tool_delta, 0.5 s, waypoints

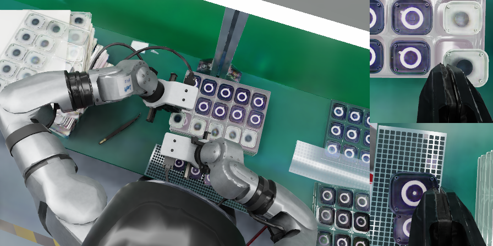R -7 678 74, -46 88 11, 24 0 97, 2. L -17 645 176, 46 88 -13, -26 -1 -97, 1. Camera 720, 0 98 22, 100 0 0

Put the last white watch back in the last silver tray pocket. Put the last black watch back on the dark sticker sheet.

R495500510500500500498 L502499509500501501499
